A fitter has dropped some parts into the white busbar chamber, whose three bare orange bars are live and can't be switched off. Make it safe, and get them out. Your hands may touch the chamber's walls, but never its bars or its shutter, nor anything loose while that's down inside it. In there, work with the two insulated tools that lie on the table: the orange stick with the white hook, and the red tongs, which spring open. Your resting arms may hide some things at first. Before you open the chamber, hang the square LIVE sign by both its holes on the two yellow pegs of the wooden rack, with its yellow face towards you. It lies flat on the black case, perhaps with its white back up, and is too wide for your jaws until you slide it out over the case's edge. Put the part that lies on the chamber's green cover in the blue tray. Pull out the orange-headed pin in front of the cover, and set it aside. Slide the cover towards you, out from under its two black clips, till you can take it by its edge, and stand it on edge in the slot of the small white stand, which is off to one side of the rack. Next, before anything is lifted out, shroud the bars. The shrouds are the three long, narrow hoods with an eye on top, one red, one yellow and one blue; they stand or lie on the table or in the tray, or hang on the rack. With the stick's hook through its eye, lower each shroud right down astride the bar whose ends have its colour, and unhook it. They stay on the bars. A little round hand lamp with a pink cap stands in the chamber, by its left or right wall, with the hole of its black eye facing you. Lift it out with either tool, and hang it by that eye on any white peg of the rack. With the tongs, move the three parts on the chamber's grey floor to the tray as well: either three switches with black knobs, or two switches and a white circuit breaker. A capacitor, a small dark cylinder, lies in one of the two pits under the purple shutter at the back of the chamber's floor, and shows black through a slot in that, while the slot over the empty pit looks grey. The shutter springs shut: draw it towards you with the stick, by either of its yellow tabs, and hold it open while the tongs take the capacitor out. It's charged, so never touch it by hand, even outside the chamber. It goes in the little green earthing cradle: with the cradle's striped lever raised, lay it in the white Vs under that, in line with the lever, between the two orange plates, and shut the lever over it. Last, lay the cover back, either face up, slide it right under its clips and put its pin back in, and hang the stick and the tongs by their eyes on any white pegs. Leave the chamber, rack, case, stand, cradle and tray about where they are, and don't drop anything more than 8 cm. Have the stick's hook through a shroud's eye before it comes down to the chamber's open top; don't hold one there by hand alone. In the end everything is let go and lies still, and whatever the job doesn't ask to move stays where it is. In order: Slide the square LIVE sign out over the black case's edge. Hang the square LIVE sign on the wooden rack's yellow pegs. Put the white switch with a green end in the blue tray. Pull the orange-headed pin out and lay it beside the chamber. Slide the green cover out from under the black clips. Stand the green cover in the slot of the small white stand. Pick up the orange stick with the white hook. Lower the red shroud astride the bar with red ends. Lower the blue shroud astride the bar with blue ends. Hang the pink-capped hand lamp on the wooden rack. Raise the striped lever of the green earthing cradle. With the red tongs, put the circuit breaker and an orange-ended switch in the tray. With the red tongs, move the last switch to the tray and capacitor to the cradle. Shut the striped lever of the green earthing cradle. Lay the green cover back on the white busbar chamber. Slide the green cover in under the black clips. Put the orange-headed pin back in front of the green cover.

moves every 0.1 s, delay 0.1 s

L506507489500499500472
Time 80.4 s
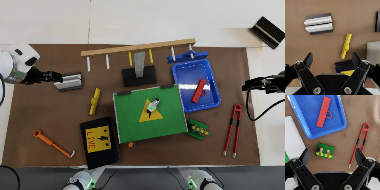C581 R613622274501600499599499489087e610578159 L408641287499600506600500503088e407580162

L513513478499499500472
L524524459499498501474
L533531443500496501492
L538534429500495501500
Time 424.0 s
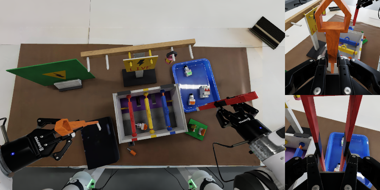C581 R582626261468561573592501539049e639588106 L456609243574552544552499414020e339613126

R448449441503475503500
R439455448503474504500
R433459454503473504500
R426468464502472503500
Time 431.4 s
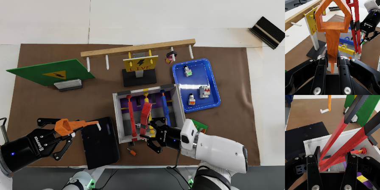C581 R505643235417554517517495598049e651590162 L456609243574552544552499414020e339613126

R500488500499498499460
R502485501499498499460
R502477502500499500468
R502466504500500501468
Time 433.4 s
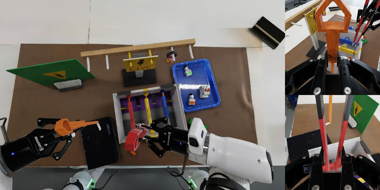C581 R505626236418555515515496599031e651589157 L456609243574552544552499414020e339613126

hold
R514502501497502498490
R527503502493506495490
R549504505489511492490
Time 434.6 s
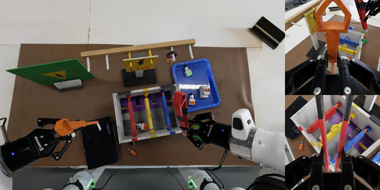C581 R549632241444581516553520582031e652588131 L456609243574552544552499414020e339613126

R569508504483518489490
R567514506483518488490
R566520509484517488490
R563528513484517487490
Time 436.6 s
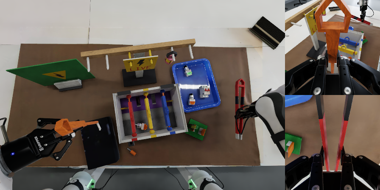C581 R645686247494593464600503492031e611580165 L456609243574552544552499414020e339613126

R515542516496500498490
R506533516
R501526516502498502490
R498518516504498503490
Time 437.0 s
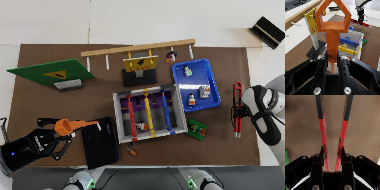C581 R651698247498590456599496488031e602587179 L456609243574552544552499414020e339613126

R498514516504498504490
R497510515505497504490
R497508514505497504490
R497506514505497504490
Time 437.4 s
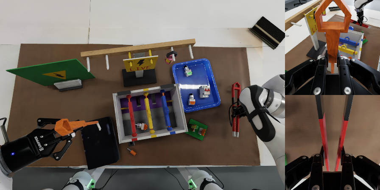C581 R652701247498590456599496488031e602588182 L456609243574552544552499414020e339613126

R497506514504497504490
R497506513504497504490
R497506513504497504490
R498505511503497503490
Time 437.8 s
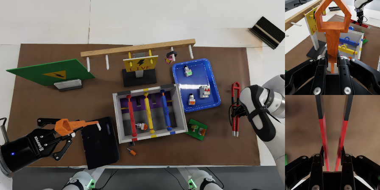C581 R651702248497590457599498488031e602588182 L456609243574552544552499414020e339613126

R500503508502498501490
R500502505
R500501503
hold
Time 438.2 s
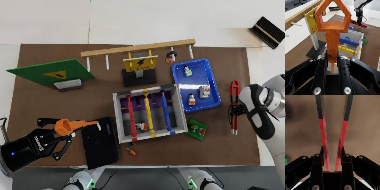C581 R651703251497591459600499490031e601589183 L456609243574552544552499414020e339613126

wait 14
R500502499
R500505499
R500506499
R500509499
R500512499
R500513500
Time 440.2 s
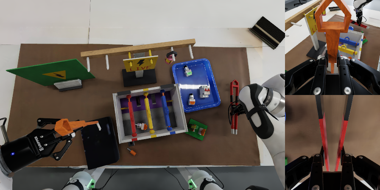C581 R651703251497591459600499490031e601590183 L456609243574552544552499414020e339613126

R500515500
R500516500
R500516500
R501516500
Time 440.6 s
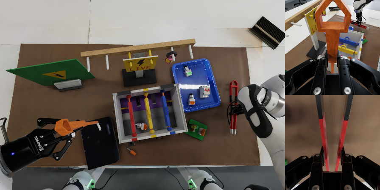C581 R651705251496591460599499490031e601590184 L456609243574552544552499414020e339613126

R501516500
R501514500
R501514500
R500514500
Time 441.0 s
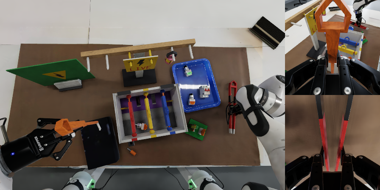C581 R651708251496591459599499489031e601591185 L456609243574552544552499414020e339613126

R500514500
R500515499
R501515499
R501515499
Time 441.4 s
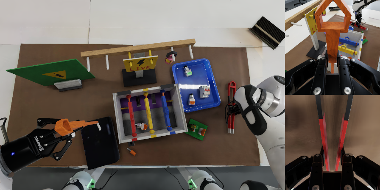C581 R650710251496591459599499489031e600592186 L456609243574552544552499414020e339613126

R501515500
R501515500
R501515500
R501515499
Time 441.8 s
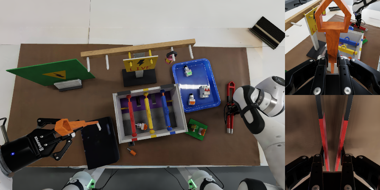C581 R651712251496591459599499489031e600592187 L456609243574552544552499414020e339613126

R501515499
R500515499
R500513500
R500512499
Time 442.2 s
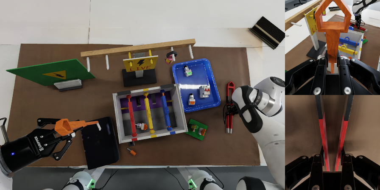C581 R651714251496591460599499489031e600593188 L456609243574552544552499414020e339613126

R500500500500500500490
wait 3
R500500500500500500540
R500499500500500500540
R500499500500500500540
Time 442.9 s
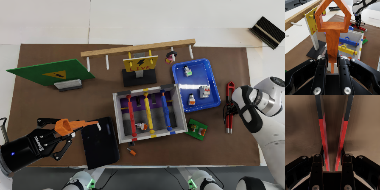C581 R651714251496591460599499489039e600593188 L456609243574552544552499414020e339613126

R500499500500500500535
R500499500500500500523
R500499500500500500510
hold
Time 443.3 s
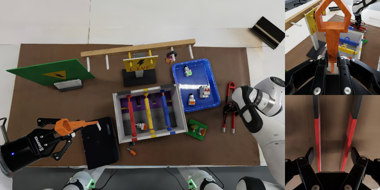C581 R651714251496591460599499489074e600593188 L456609243574552544552499414020e339613126

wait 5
R499491500
R500483500
R500481506494501501500
R502481510489501501500
R505486516484502500500
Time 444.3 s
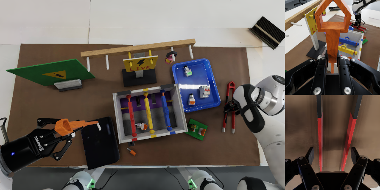C581 R650710252495591458599501489073e601594189 L456609243574552544552499414020e339613126

R510495523480502499500
R512505524479501498500
R511513525480501497500
R508517523483501497500
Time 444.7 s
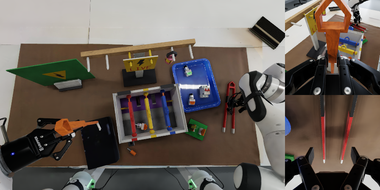C581 R651704256491583446599502487073e603601196 L456609243574552544552499414020e339613126

R505515521486501498500
R502511517489501498500
R501508515492501498500
R499506511495501499500
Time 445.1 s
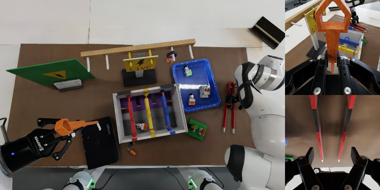C581 R653706261492575434599499487073e606614207 L456609243574552544552499414020e339613126

R497505508497501499500
R496506506498502499500
R496506505
R496507504
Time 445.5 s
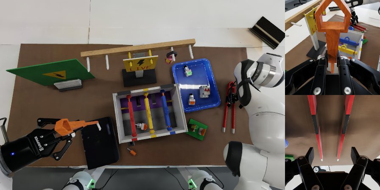C581 R653706262492574434599499487073e607617209 L456609243574552544552499414020e339613126

R497507503
R499507502
R500504501
hold
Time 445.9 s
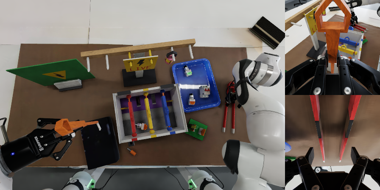C581 R652708263492573432599498486073e607619210 L456609243574552544552499414020e339613126

R501498500
R501496500
R500497499
R500498499
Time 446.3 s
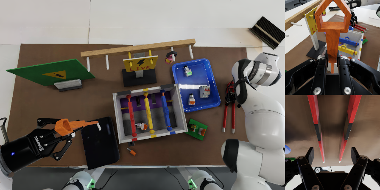C581 R653708263492573432599498486073e607620211 L456609243574552544552499414020e339613126

R499498499
R498499499
R498499499
R498499499
R498499499
R498499499
R499499499
R499499499
R499499499
R499499499
R499499499
R499499499
R499499498
R499500498
R499500498
R499500498
hold
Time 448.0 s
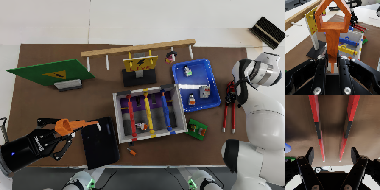C581 R652707263491573433599498485073e607619210 L456609243574552544552499414020e339613126

hold
hold
hold
hold
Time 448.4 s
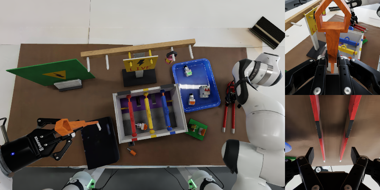C581 R652707262491573432599498485073e607619210 L456609243574552544552499414020e339613126

R501504501
R501507501
R501508501
R502510501500499499500
R502512502
R502510502
R502511502
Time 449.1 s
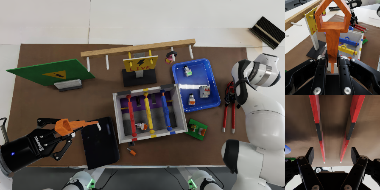C581 R652709262491573432599499485073e607619210 L456609243574552544552499414020e339613126

R503511503
R503512503
R504513503
R504514503
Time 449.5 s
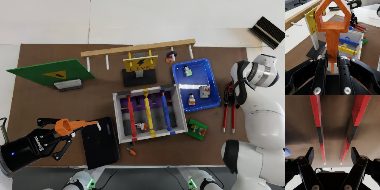C581 R651710262491573433599499486073e607619210 L456609243574552544552499414020e339613126

R504515503
R504515503
R505516504
R505516504
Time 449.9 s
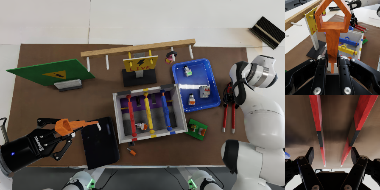C581 R651712262491573433599499486073e607619210 L456609243574552544552499414020e339613126

R505517504
R506518504
R506518504
R506518505
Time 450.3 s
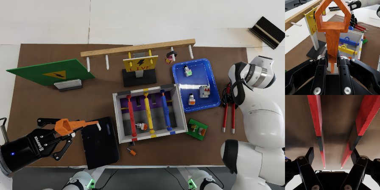C581 R651714262491573433599499486073e607619210 L456609243574552544552499414020e339613126

R505518505
R505514505
R500500500500500500500
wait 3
R500498500
R500497500
R500497500500500500476
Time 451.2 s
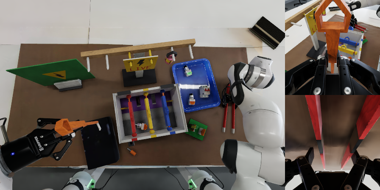C581 R651715261491573433599499486073e606620211 L456609243574552544552499414020e339613126

R501497500500500500476
R501498499500500500477
R501500499500500500492
R502501499
